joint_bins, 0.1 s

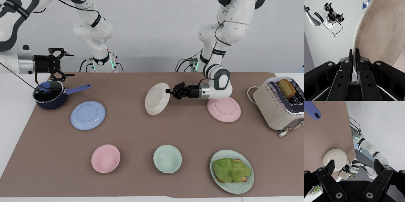R joints 0 8 -26 -100 40 55 98, 415 -404 298, -44 77 -46, -65 8 75, 88. L joints 5 13 -21 -138 -103 98 -120, 460 59 152, 7 -100 7, -2 -7 -100, 6. Camera 1054 -38 886, -59 1 -81, 1 100 1

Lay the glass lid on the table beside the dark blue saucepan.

128 128 128 128 127 129 126 254 128 129 128 128 128 128 129 0
